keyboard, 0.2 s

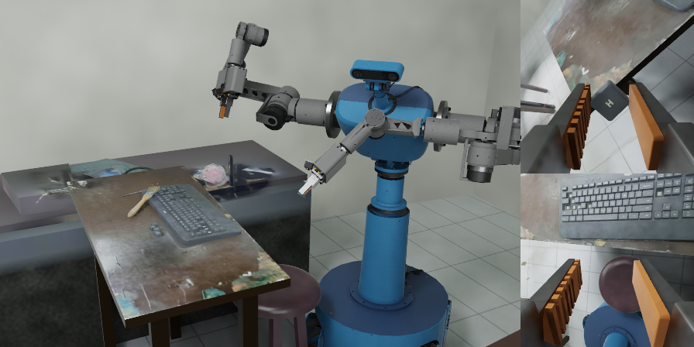R -120 474 1881, -19 89 -42, -49 29 82, 30. L 123 608 1525, -70 64 -30, 12 52 84, 21. Base. Camera 784, 0 34 94, 100 0 0

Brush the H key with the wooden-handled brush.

R> x2 L> x4 B 0 0 -0.8
